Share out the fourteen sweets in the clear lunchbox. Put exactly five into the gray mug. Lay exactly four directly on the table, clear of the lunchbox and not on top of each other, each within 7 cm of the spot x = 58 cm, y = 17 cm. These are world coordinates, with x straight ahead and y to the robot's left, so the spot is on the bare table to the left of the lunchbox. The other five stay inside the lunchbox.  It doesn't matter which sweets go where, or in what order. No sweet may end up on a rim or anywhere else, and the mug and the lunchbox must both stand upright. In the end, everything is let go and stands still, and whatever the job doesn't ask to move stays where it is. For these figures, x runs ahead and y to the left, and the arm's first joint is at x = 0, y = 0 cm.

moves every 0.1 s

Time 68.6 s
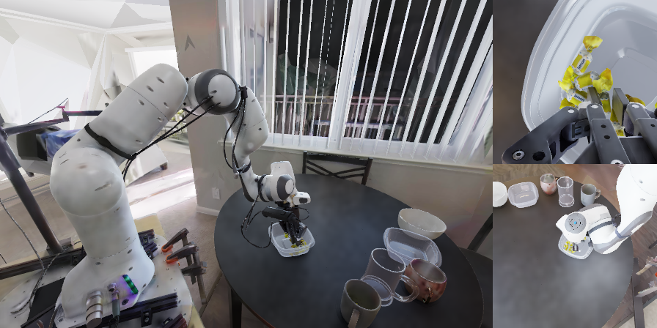C524 R554660406521594473439534572019e476510389

R501504500
R501503501500500499480
R501502501500500499480
R501501501501500499483
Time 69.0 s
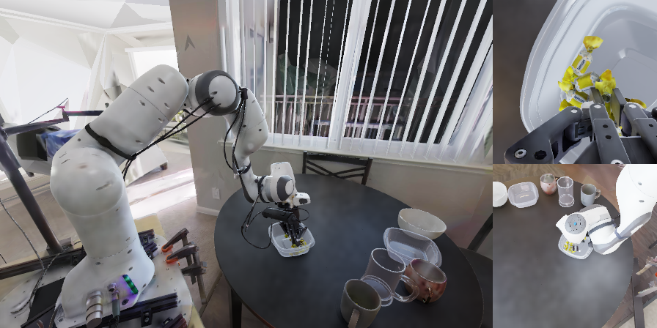C524 R554661405522594473439535571015e476511390

R501501501501500500485
R494497499501500500485
R487493497501500500485
R483479500
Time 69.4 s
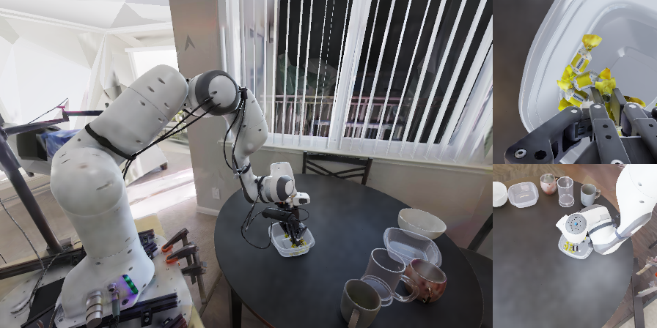C524 R554661406522594473440535572015e476510390

R479465503
R480452506505500505490
R482444505510500509490
R483440500513500514490
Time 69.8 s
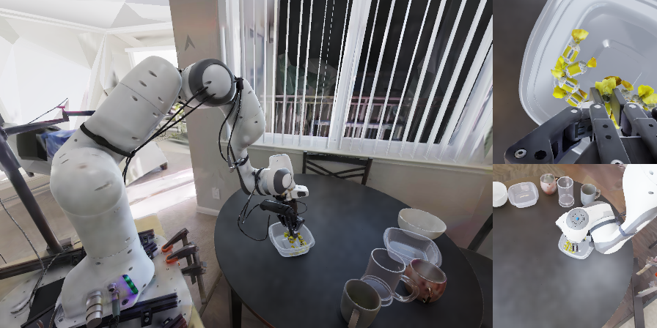C524 R552654410521595477440531574015e474504388

R486439493515499516490
R487440490516498517490
R486442491517497516490
R485457494511496512490
